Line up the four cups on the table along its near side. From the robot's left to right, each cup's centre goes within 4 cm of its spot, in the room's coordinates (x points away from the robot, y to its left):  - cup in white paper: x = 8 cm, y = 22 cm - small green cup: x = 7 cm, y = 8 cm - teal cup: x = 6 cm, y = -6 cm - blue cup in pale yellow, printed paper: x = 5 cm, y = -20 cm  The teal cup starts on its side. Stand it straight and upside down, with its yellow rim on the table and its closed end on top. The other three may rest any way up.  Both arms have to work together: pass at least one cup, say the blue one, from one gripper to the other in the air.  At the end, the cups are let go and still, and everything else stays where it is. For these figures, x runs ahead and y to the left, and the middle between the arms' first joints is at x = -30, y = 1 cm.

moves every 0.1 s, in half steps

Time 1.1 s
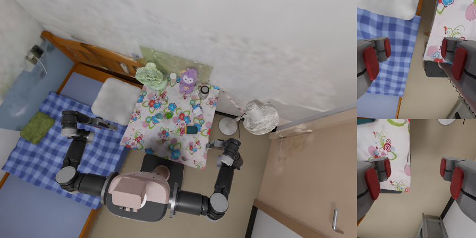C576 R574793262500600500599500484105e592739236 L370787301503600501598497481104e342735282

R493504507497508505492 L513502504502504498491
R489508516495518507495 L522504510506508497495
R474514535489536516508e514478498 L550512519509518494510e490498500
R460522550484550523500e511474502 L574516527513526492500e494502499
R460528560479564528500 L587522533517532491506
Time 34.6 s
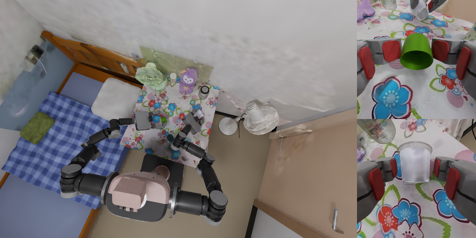C576 R550821335538575554559525423083e553759240 L476814321584553514519497402024e345767267

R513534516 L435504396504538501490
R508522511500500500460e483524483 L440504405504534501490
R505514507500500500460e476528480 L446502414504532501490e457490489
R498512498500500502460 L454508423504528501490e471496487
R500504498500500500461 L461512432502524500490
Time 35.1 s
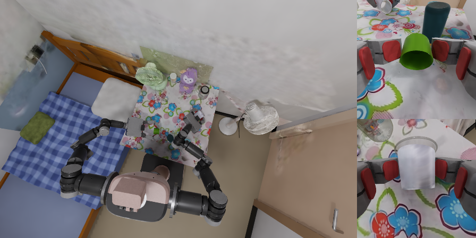C576 R551826338538575554559526423048e550763238 L462815296584553490488501401024e332763265

R500500500500500500462 L471530450502518500490
R500500500500500500462e480512489 L483542471502510500490
Re477514486 L490544488
R495504497 L497538494
L500524498
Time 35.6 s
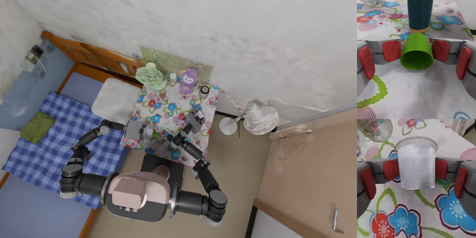C576 R552826337539575554559525423048e548765236 L459825291583554485481503402024e331765263

L500516500
L500508500
hold
hold
hold
R500484500 L500500500500500500540
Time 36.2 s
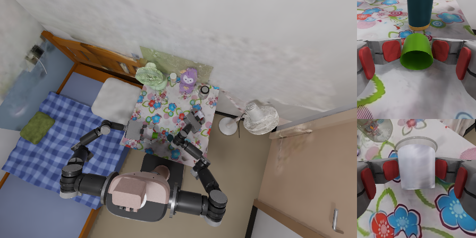C576 R552826337539575554559525423048e548764237 L459826291583554485481503402024e332766263

R500470500 L500500500500500500540
R490440512500496500490 L500498500500500500540
R480416522500490502490 L498498500500500500523
R449416554500476502490 L498500500500500500520
R425430579500464502490 L500500502500500500507
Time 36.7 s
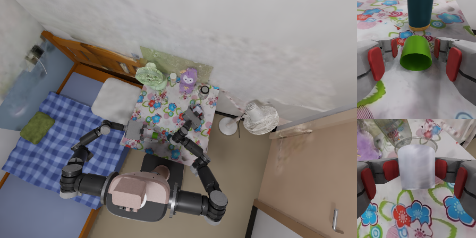C576 R544809345530575558569525432048e547756242 L459826291583554485481503402081e331765263

R406442574501456504490 L492488501
R393450560501452504490 L482476501
R380464532501448504490 L455450508
R374474510501448504490 L433428514
R368484491501448504490 L404434533497492505517
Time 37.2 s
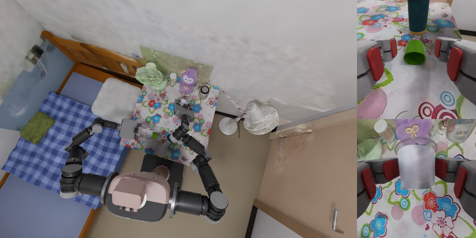C576 R512799355498576565591528471048e547748246 L447815292583554485482501402087e323759262

R370490479501448504490 L385450547494486509512
R371496470501448504490 L374466557494482511500
R374498466498450502490 L373472561492480512500
R373502458498452502490 L371476560492480514500e462460482
R374502456501452504490 L373474561492480514500e471464485
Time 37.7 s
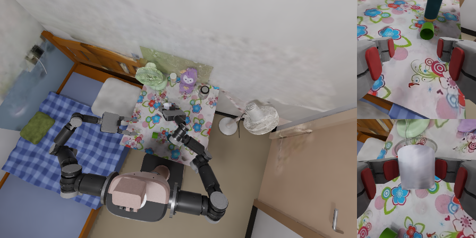C576 R478799346466575556594530516048e546747246 L414807306578562494498493400093e310746259

R379508447501454504490 L386476557492480510500
R382510442498456502490 L397478551494482509500
R385516435498458502490 L429486535497488507500
R388518429500462502490 L457490522499492504500
R398526417500464502490 L481496509
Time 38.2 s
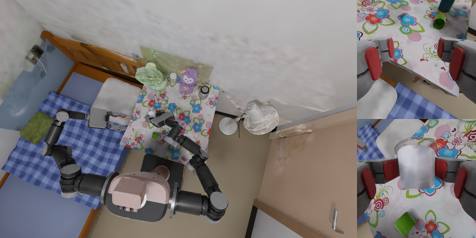C576 R447802329445574539580532551047e540746246 L395803316575567500510489401094e306739258

R403530410498466502490e485504497 L494498503
R412532408498472502490e487508496
R423534412500476502490
R433534419500478502490
R440532427498480500490 L500500500500500500505
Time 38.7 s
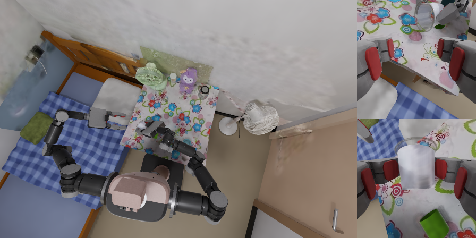C576 R426811306437573524565533569047e536750244 L395803316575567500510489401092e306739258

R456542449498486500490
R469552465500490500490 L500500500500500500505
R484552480
R495544493
R500530498
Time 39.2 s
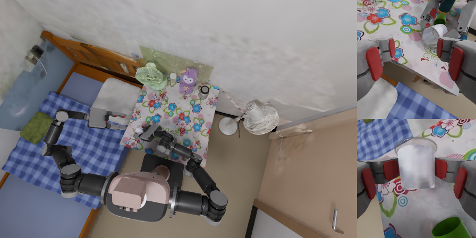C576 R420822300435573520560534573047e533753241 L395803316575567500510489401093e306739258

R502520498
R500510500
hold
hold
hold
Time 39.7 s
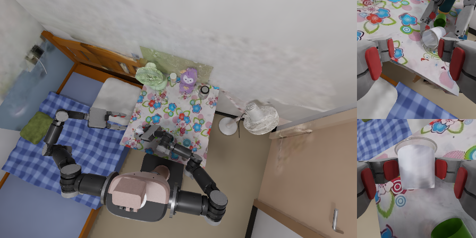C576 R420824300435574520560534573047e532754240 L395803316575567500510489401094e306739258

hold
hold
hold
hold
hold
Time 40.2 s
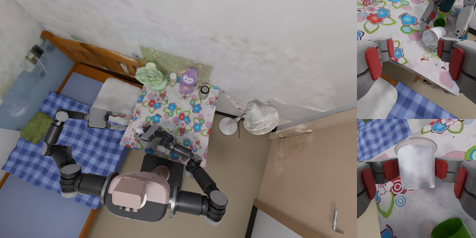C576 R420824300435574520560534573047e532754240 L395803316575567500510489401092e306739258

hold
L500500500500500500505
hold
L500500500500500500505
hold
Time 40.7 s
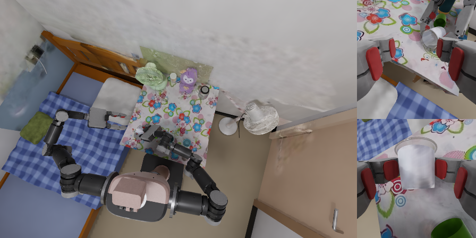C576 R420824300435574520560534573047e532754240 L395803316575567500510489401092e306739258

hold
hold
hold
hold
hold
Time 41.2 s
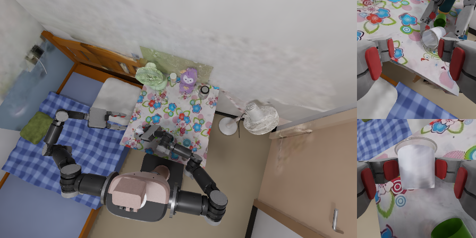C576 R420824300435574520560534573047e532754240 L395803316575567500510489401093e306739258

hold
hold
hold
hold
hold
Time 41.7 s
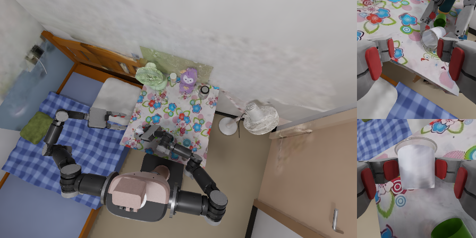C576 R420824300435574520560534573047e532754240 L395803316575567500510489401092e306739258

hold
hold
hold
L500500500500500500505
hold
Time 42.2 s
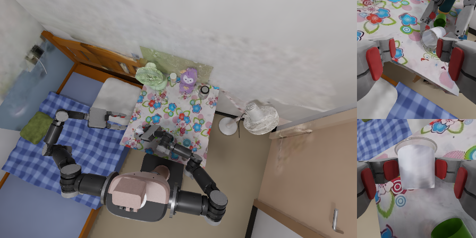C576 R420824300435574520560534573047e532754240 L395803316575567500510489401092e306739258

L500500500500500500505
hold
hold
hold
hold
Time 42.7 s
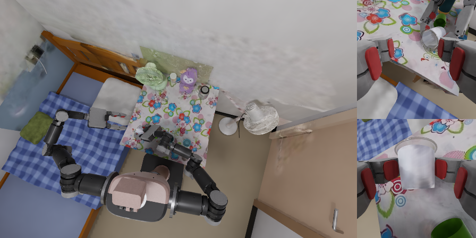C576 R420824300435574520560534573047e532754240 L395803316575567500510489401093e306739258

hold
hold
hold
hold
hold
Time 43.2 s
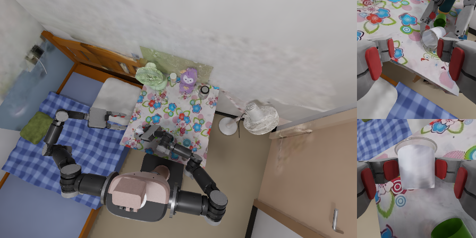C576 R420824300435574520560534573047e532754240 L395803316575567500510489401092e306739258

hold
L500500500500502500505
hold
L500498502500500500506
hold
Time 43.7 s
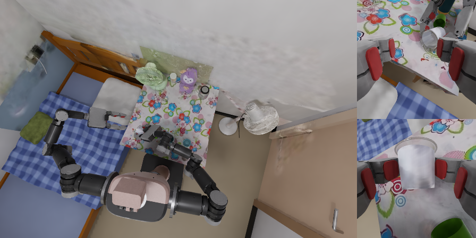C576 R420824300435574520560534573047e532754240 L395802316575566500510488401093e306738258

hold
hold
hold
hold
hold
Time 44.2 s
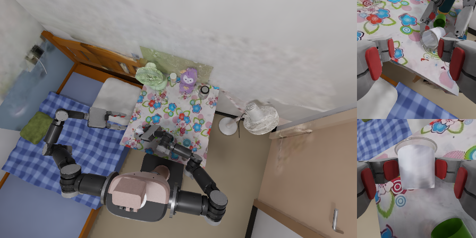C576 R420824300435574520560534573047e532754240 L395802316575566500510488401094e306738258

hold
hold
hold
hold
L500500500500500500505
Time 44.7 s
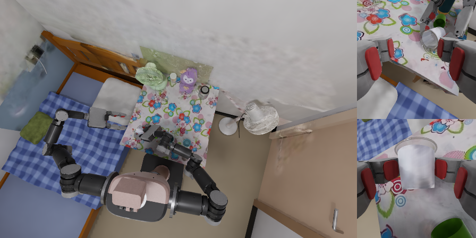C576 R420824300435574520560534573047e532754240 L395802316575566500510488401092e306738258

hold
L500500500500500500505
hold
hold
hold
